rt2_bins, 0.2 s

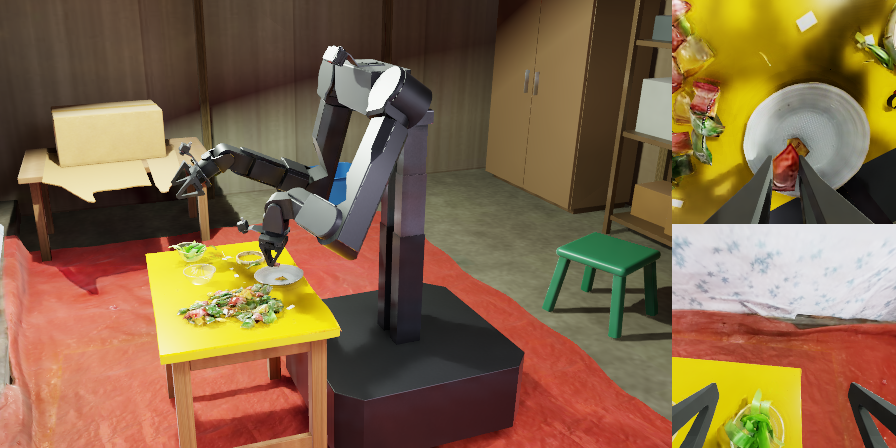R 613 -260 222, 85 -6 -53, 1 -99 13, 99. L 406 16 69, 9 -15 -99, -51 -86 8, 19. Base. Camera 834 1692 807, -33 -88 -34, -94 35 0

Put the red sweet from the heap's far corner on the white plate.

0 128 128 128 128 128 128 2 110 113 126 131 128 107 218 128 128 128
